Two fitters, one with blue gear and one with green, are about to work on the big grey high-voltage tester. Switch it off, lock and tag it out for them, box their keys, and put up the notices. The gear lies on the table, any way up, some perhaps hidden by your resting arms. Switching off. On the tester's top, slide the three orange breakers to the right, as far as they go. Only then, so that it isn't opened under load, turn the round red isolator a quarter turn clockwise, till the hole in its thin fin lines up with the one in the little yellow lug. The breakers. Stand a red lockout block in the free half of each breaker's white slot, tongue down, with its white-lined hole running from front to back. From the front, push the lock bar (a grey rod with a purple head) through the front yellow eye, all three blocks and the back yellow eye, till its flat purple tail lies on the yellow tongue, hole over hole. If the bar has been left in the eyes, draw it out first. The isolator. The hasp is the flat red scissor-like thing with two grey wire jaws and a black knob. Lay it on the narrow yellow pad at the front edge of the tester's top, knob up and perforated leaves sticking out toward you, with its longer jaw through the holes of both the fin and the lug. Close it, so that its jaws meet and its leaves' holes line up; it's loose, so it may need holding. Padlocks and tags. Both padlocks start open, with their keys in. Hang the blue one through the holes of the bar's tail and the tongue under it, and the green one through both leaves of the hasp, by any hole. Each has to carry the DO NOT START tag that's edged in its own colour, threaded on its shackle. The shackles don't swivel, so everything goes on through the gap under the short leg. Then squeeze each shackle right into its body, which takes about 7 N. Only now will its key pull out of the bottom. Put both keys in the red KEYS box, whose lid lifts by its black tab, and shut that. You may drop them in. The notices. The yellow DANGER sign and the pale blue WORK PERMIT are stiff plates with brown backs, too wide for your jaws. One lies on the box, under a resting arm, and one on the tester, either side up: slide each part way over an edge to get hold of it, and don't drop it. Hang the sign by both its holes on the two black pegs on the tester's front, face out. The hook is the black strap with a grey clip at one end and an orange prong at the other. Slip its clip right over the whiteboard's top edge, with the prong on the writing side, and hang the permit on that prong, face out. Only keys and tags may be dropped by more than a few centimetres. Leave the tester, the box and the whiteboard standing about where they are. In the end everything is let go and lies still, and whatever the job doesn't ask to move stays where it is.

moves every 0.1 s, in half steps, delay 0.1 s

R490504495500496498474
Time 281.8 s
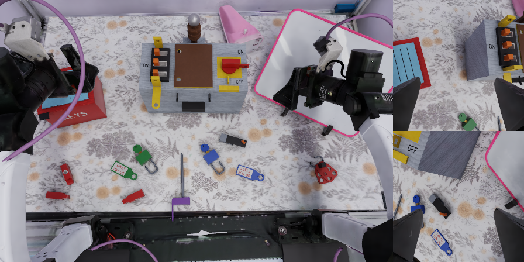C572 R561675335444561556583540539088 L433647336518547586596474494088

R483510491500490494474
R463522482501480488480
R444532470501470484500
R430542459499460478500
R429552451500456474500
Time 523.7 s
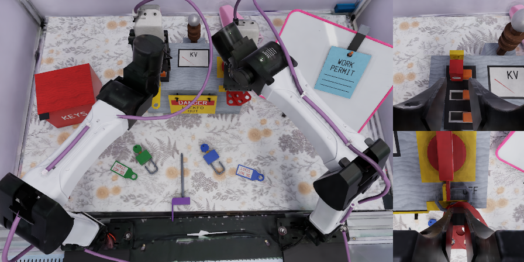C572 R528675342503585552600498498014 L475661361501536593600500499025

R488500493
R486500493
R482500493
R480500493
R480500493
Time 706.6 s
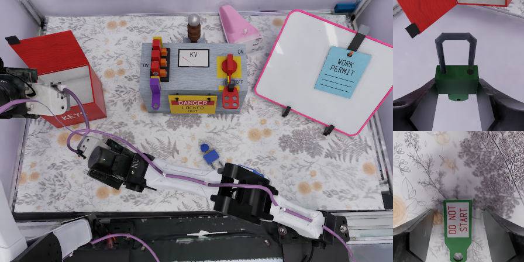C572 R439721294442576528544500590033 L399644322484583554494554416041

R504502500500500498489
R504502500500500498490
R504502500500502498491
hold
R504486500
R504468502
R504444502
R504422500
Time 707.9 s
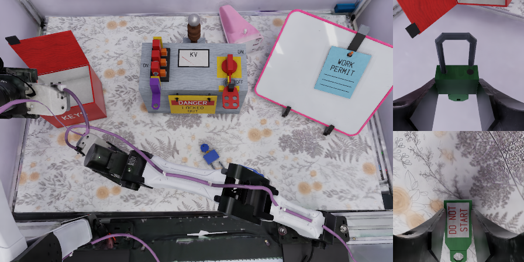C572 R443718292450582528551502586033 L399644322484583554494554416041

R565448494486556495490
R568454494488560495490
R575466493488560493490
R577474493491562491490
R577476491493562492490
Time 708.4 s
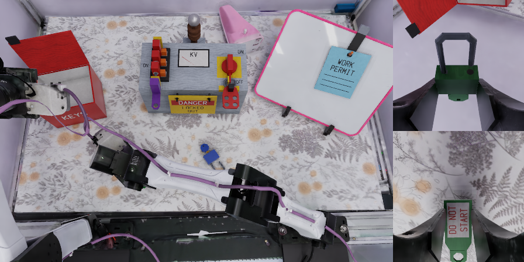C572 R453717291464587533575506566033 L399644322484583554494554416041

R577470493495562492490
R579466493499562492490
R579462493501562492490
R581460493505564492490
R582462495506564492490
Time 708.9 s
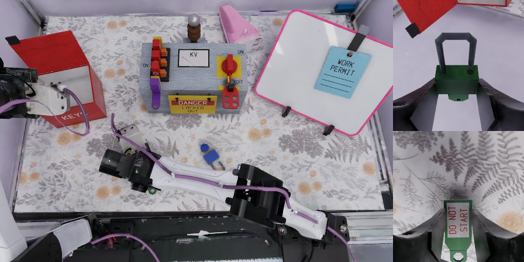C572 R464718290482591538593503537033 L399644322484583554494554416041

R584464495511562491490
R588464498513562491490
R590464500515562491490
R592460504518560493490
R592456506520560493490
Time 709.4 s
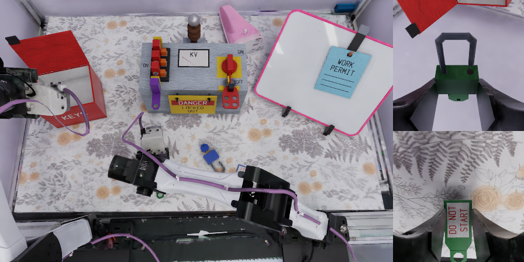C572 R476718289500591542600497505033 L399644322484583554494554416041

R592452508524560494490
R592450508528558494490
R596454510531558492490
R598456510533554492490
R579458511529542492490
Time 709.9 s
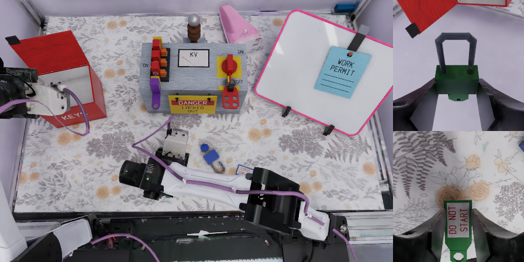C572 R488716290517586548596497472033 L399644322484583554494554416041

R571464513526534494490
R563468512526528494490
R563472510524526494490
R556470510522520493490
R542472509518512493490
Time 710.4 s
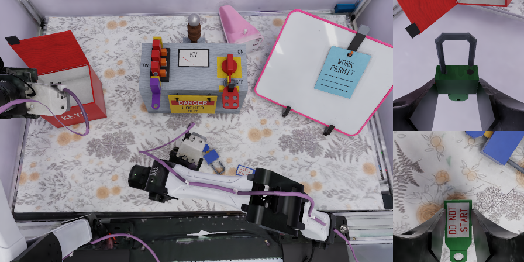C572 R495717291527581552589499455033 L399644322484583554494554416042

R534474506516506495490
R530478504512504495490
R528484504512502493490
R522484505512500495490
R520482505512500497490
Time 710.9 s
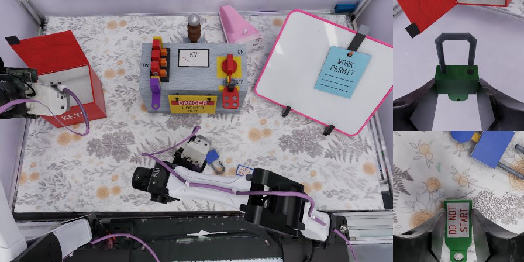C572 R497718291529580553588499452033 L399644322484583554494554416042

R520482505510500495490
R520478505510500495490
R518474505510500495490
R518474505510500495490
R518474505510500495490
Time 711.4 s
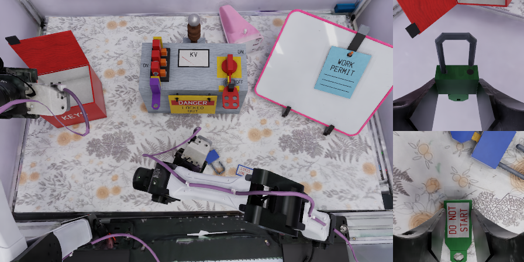C572 R497719291529579553588500452033 L399644322484583554494554416042

R518476503508500495490
R518478501506500494490
R516482501
R512490501
R508500499
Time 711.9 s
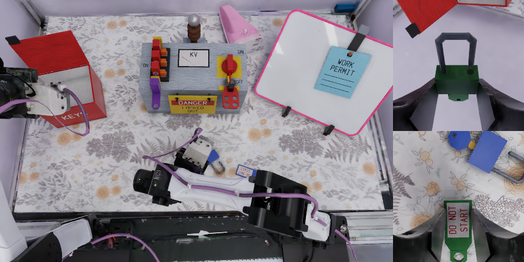C572 R499716292530577557588501452033 L399644322484583554494554416042

R504504498
R500506498
R498504500
R496504500
R496504500
R496504500
R496504500
R496504500
R496502500
R496502500
R498512500
R498518500
R498524500
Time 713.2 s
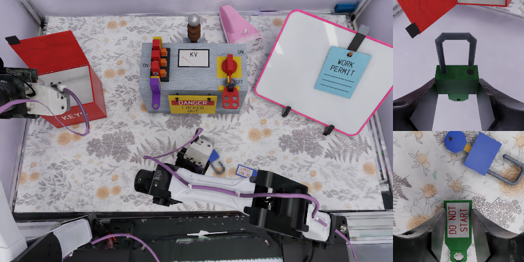C572 R500716292531576557588500452033 L399644322484583554494554416042

R500524500
R502528500
R502530500
R502536500
R504534500
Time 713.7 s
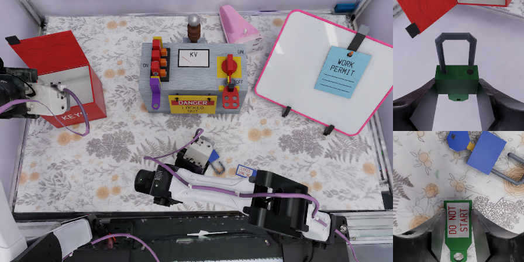C572 R499717292530577557588502452033 L399644322484583554494554416042

R504532500
R506526498
R506522498
R506522498
R506522498
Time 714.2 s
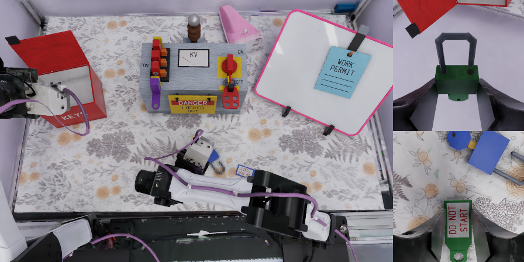C572 R499719292530577557588502452033 L399644322484583554494554416042

R506520498
R504514500
R502504500
hold
hold
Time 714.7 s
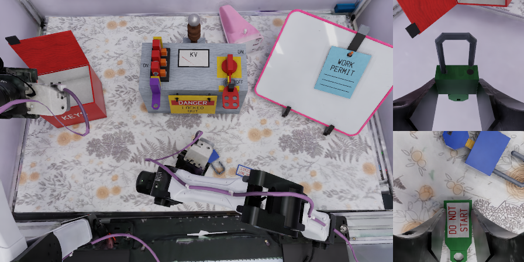C572 R500721292531576557588500452033 L399644322484583554494554416042

hold
R500498500498498500518
R498498500498498500518
R498498498498500500516
hold
hold
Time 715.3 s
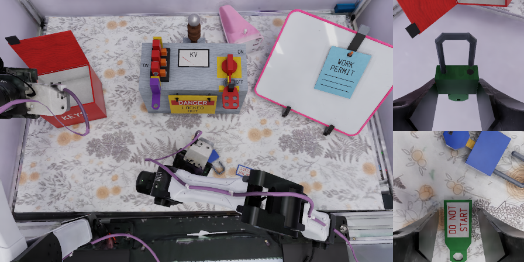C572 R500721292531576557588500453049 L399644322484583554494554416042

hold
hold
R496480494
R493464488
R491444481500500500522
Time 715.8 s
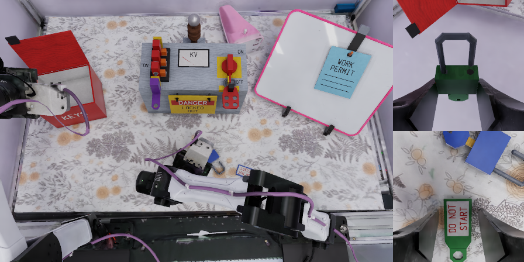C572 R499720291531577556588500452049 L399644322484583554494554416042

R492430473500498498522
R502432466491490489517
R512434463481482483500
R524444465471476478500
R532452470464470474500
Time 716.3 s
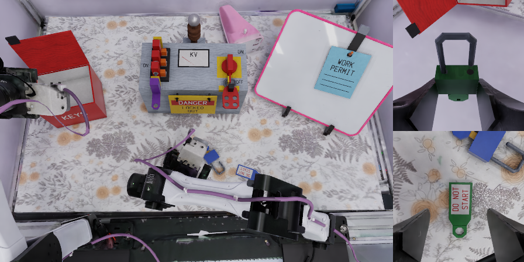C572 R497712287531579553590493457071 L399644322484583554494554416042

R534458472462464473500
R534462476459462475500
R533468482459460477500
R531470486459460481500
R527470488459458485500
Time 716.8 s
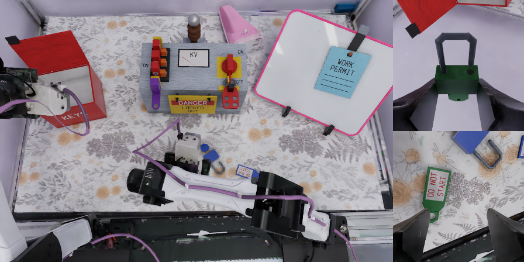C572 R502710283535584541593470481071 L399644322484583554494554416042

R523470487459456487500
R521472487459456489500
R521472489458454491500
R519474491458454493500
R518474493458454495500
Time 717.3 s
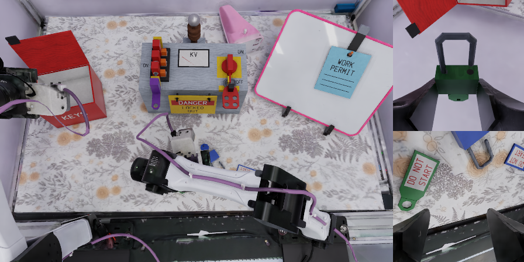C572 R506709282535589529592461509071 L399644322484583554494554416042

R516472493458454499500
R514472493460452501500
R512470495460452503500
R510470495462450506500
R510468497461450508500
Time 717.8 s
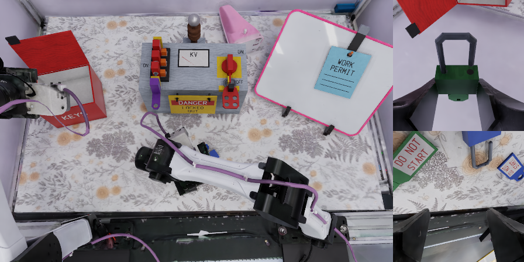C572 R509709282533593514582464544071 L399644322484583554494554416042

R510468499461450510500
R508466499461450514500
R506466500463450516500
R506466500463450518500
R504466502465450518500
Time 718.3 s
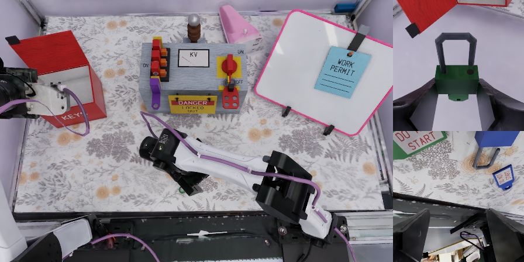C572 R511707283529596501567479571071 L399644322484583554494554416042

R504468502465450520500
R502468504467448522500
R502472504466448524500
R500472504468448526500
R498474506468448528500
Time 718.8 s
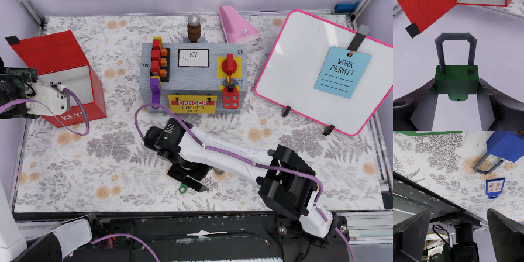C572 R513706285523597489545500589071 L399644322484583554494554416042

R496474506470450530500
R494476506472450532500
R492476505472450534500
R490476503474450536500
R488476503473450538500
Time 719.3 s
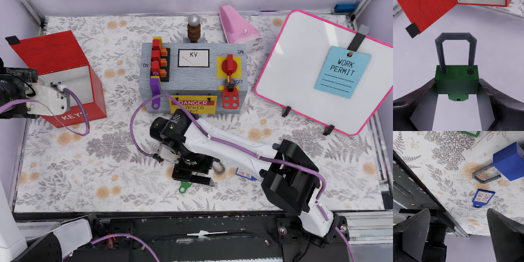C572 R513706287516596478518520596071 L399644322484583554494554416042

R486476503475450541500
R486476503475450543500
R484476503477450543500
R482474503477450545500
R480474501479452545500
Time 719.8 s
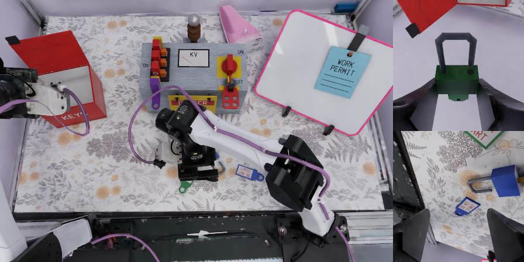C572 R512706289507595469490532594071 L399644322484583554494554416042

R480472501479452547500
R478470501481454549500
R476466502483454551500
R472466502485454553500
R470464500484454555500
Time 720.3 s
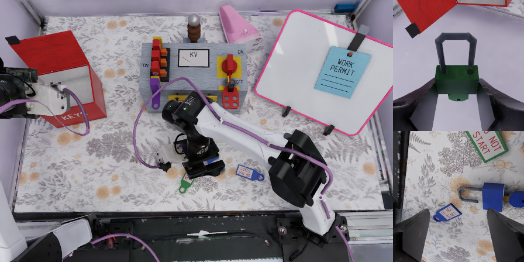C572 R511706291498591459459536583071 L399644322484583554494554416042

R468466500486456555500
R466466500488458557500
R464468500490458557500
R460470499492458560500
R458480495494460560500
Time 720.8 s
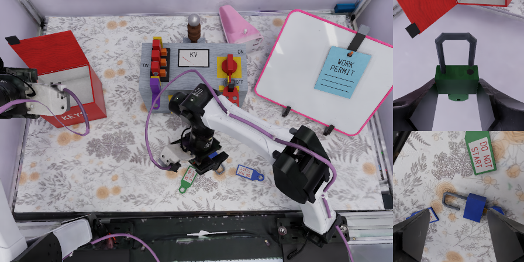C572 R508705294487586451432528568071 L399644322484583554494554416042

R454488493496462562500
R455500489496468556500
R455506487499474550500
R457504489499480542500
R462500492500486536500
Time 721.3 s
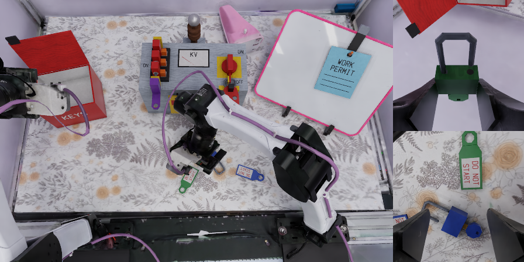C572 R504709293478581445414510550071 L399644322484583554494554416042

R466494492500492530500
R471496488498496524500
R475498484497498518500
R477496486497500516500
R477496486497500516500
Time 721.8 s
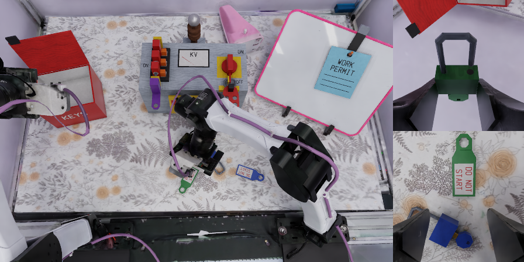C572 R502712293474580445412505548071 L399644322484583554494554416042

R479494485495500514500
R481490485495500514500
R481486485495500514500
R483486485495500512500
R483486483495500512500
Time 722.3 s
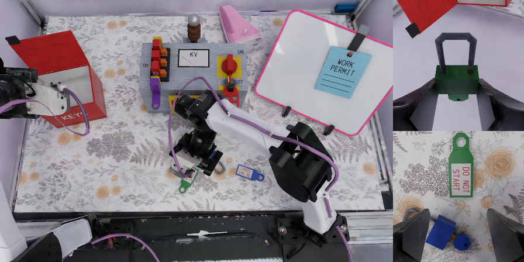C572 R501713293473580446412503548071 L399644322484583554494554416042

R483484483495500512500
R485484485495500510500
R487484491497500508500
R492486497500500506500
R496492500
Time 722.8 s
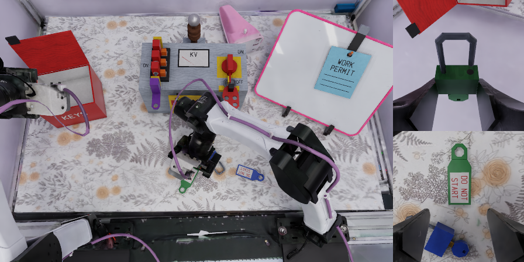C572 R499712291470577444412500547071 L399644322484583554494554416042

hold
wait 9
R498516496
R497530490
R495542486
R495544486
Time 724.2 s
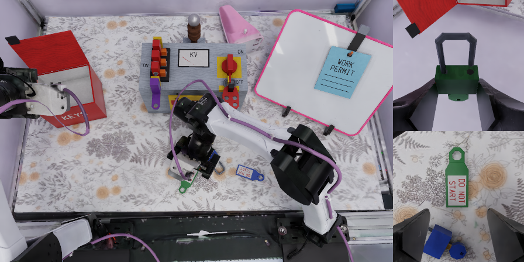C572 R499713289470577444411499546071 L399644322484583554494554416042

R493538492
R492534495
R494532498
R496532496
R498532496498504496500
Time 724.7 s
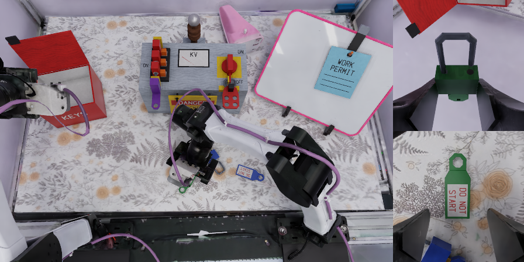C572 R497717288469577445411497546071 L399644322484583554494554416042

R498536494496504496500
R501536492496504496500
R500532494496504496500
R502528494494504494500
R502524496494504496500
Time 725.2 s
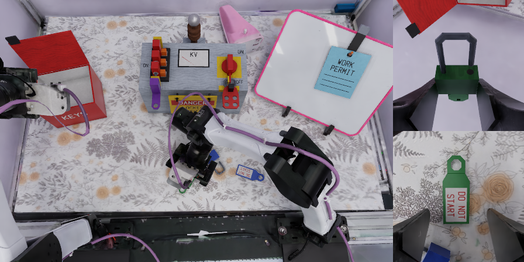C572 R497719287468578446412496547071 L399644322484583554494554416042

R502522496494502494500
R504522496494502494500
R504522496494502494500
R504518496496502496500
R502510498
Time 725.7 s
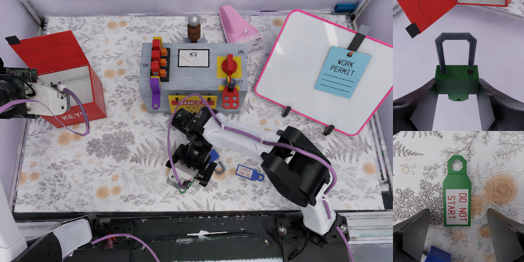C572 R497722287469577444412499547071 L399644322484583554494554416042

hold
hold
R500502498498500500460 L503498514506500502490
R502502498498500500460 L506496530510498505490
R502488498498500500461 L514492559520494507490
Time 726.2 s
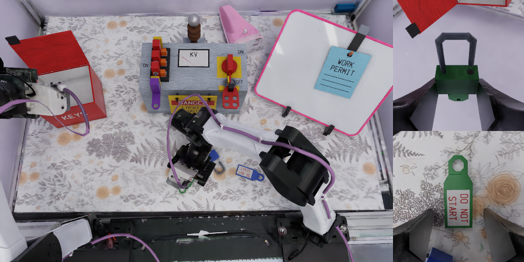C572 R497722287469577444412499548033 L399643323483582555494554416042

R500472500500500500489 L523492582528490508490
R502466500500500500490 L519494581530488506490
R502450500500500500490 L520494587532484504490
R500434502 L522494592536480502490
R498420504 L534494598538480500490
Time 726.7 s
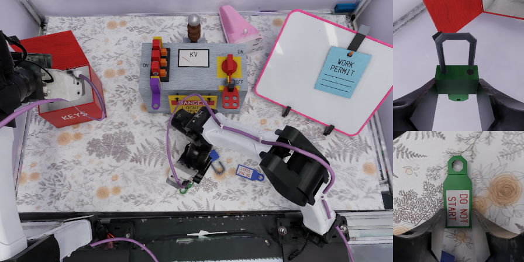C572 R497720287470577443412501548033 L406642335480573566493566425042

R498426502 L523496576530484500490
R504418506504502504490 L525492572534482496490
R509412511504506504490 L532490568538480494490
R511408515504508504490 L545492573541482493490
R524400530506518506490 L558492572541484491490
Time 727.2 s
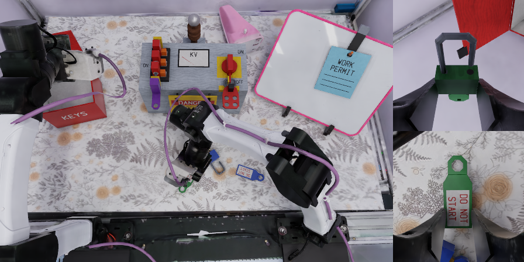C572 R497712287470577444412501548033 L415642347477561576497577437042

R539398541506526506490 L554486566543482487490
R553396549504534506490 L550482557543482485490
R561400550504538504490 L555478550545482483490
R567410542502540504490 L557478544545484481490
R566420532500538502490 L556480538543484479490
